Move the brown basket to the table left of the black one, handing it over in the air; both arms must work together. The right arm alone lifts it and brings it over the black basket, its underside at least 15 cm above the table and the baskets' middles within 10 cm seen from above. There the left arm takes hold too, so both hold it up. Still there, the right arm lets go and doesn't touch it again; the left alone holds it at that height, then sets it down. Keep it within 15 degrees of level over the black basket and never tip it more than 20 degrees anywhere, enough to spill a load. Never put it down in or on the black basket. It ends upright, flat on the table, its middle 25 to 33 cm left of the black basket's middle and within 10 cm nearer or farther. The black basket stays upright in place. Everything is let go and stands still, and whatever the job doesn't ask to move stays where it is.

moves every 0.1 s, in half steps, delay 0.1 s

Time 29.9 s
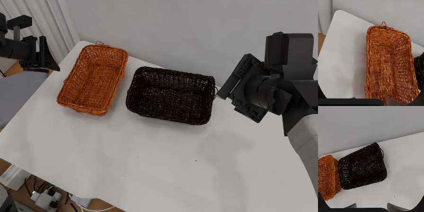C558 R541621327492574567582543462056 L410664387549576543587457477057

hold
hold
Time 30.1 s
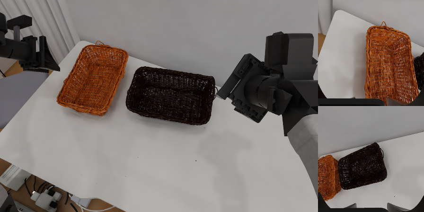C558 R541621327492574567582543462056 L410664387549576543587457477057

hold
hold
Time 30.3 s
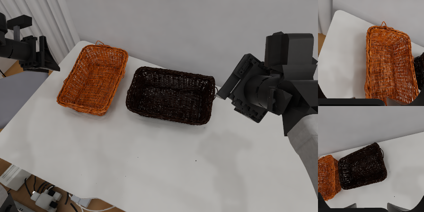C558 R541621327492574567582543462056 L410664387549576543587457477057

hold
hold
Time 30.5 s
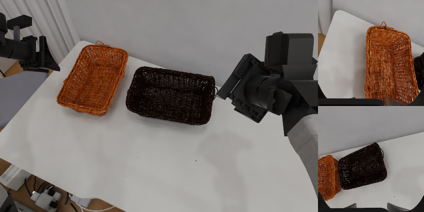C558 R541621327492574567582543462056 L410664387549576543587457477057

hold
hold
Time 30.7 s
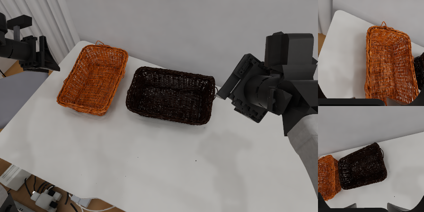C558 R541621327492574567582543462056 L410664387549576543587457477057

hold
hold
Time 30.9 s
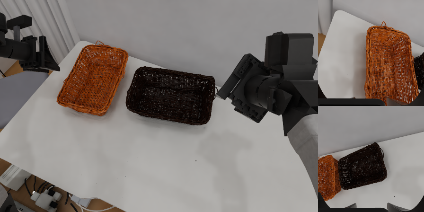C558 R541621327492574567582543462056 L410664387549576544587457477057

hold
